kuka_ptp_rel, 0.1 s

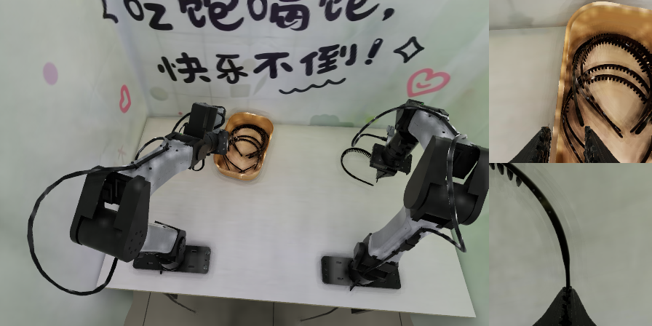R joints -15 96 66 -62 0 3, 271 -321 63, -5 1 -100, -31 -95 0, 2. L joints -15 75 39 -12 0 -9, 337 159 100, 65 -18 -74, -14 -98 11, 25. Camera -177 50 824, 51 3 -86, 7 -100 1

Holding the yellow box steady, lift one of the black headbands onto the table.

R: PTP_REL {A1 0.07, A2 0.22, A3 0.44, A4 -0.28, A5 0.08, A6 0.16}
R: GRIP(0.0)
L: PTP_REL {A1 -1.96, A2 6.68, A3 7.82, A4 -6.85, A5 -2.17, A6 -5.35}
L: GRIP(20.7)
